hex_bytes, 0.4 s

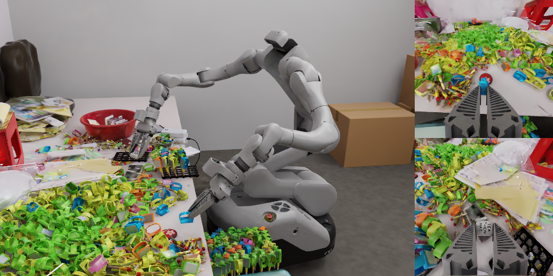R -351 754 1847, -34 81 -48, -82 0 57, 50. L -56 748 1267, -70 71 -11, -16 0 99, 16. Camera 839, 0 34 94, 100 0 0

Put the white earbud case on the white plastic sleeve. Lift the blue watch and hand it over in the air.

6597696958038067FEA0885895F7857A88498CBEAB
